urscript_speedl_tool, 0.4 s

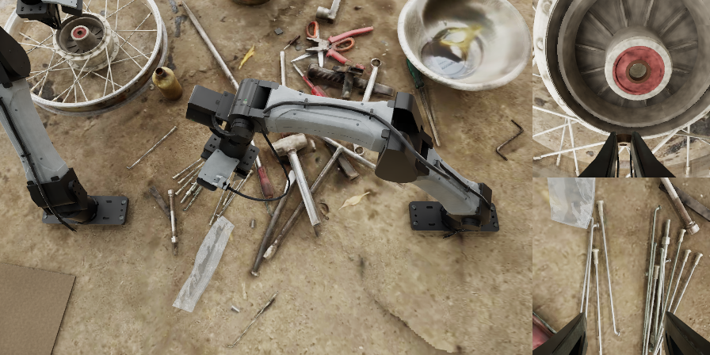R -104 685 225, -32 91 -25, -88 -20 42, 57. L -539 648 609, -6 100 5, 9 5 -99, 12. Camera 767, -1 96 29, 100 1 0

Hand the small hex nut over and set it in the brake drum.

speedl(in_tool([0.000, 0.001, -0.001, 0.01, 0.00, -0.01]), a=5) # right
rq_move(106) # right
speedl(in_tool([0.000, 0.000, 0.000, -0.01, 0.01, 0.00]), a=5) # left
rq_move(232) # left
